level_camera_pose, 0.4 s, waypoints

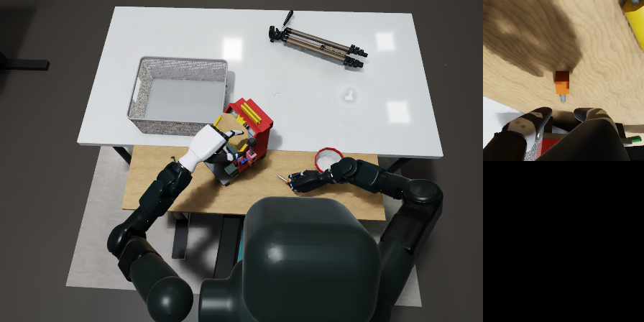R 168 1089 383, -46 82 35, -59 1 -81, 24, tips -30 59 214, -22 100 207, -28 67 143, -46 80 131, -69 90 130. L -11 848 421, 92 28 26, 0 -68 73, 53, tips 4 55 219, -1 126 214, 16 73 152, 34 84 140, 58 94 142. Camera 1137, -1 92 39, 100 1 0
R542772346454582535441501419024t500500500i500500500m500500500r500500500l500500500 L497712355592528526500432573053t500500500i500500500m500500500r500500500l500500500

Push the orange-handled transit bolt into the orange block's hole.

R542781346454582534442501419030t500501500 L498712355592528526500433574060i500499500
